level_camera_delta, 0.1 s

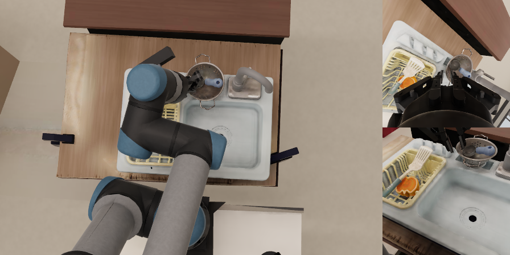R -2 1397 306, 29 95 14, 83 -32 45, 21. Camera 1539, 1 99 15, 100 -1 0

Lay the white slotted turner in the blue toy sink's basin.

R497485498500513500501
